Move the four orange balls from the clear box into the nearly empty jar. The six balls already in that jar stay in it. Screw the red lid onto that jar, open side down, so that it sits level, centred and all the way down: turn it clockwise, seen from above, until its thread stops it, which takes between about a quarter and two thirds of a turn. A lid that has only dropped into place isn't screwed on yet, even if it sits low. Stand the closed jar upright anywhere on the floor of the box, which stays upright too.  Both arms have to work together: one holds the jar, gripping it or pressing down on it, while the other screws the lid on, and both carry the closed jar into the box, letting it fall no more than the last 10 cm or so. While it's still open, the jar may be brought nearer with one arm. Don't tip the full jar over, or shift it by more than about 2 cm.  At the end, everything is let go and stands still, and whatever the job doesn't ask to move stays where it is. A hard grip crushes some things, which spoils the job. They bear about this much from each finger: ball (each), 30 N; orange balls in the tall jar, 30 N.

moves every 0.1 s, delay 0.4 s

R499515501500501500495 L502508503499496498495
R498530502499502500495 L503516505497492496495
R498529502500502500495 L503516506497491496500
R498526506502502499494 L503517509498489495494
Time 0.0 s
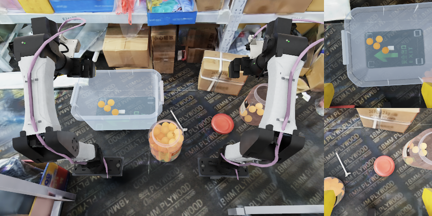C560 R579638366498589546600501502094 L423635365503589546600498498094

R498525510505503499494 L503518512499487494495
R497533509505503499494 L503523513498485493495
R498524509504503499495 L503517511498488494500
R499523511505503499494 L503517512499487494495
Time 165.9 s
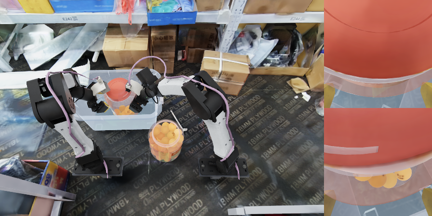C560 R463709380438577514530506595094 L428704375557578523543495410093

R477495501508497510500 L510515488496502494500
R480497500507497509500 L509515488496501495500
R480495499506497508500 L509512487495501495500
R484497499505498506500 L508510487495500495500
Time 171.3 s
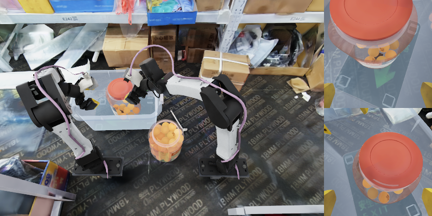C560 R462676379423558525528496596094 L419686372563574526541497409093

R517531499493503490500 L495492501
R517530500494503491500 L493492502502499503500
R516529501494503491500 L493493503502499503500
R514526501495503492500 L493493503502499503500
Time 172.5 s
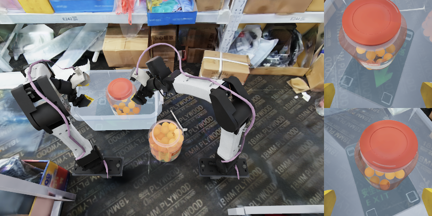C560 R469679377427564523529500596094 L417679371565571527541497409093

R499497501
R499497501
R499497501
R499497501
R499497500
R499498500
R499498500
R499498500
R499498500
R499498500
R499498500
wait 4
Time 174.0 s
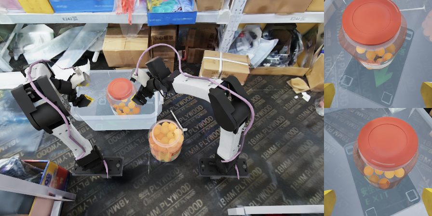C560 R469680378427565523530499595094 L417679371565571527541497409093

hold
hold
hold
hold
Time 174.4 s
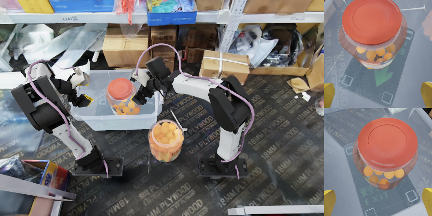C560 R469680378427564523530499595094 L417679371565571527541497409093

done
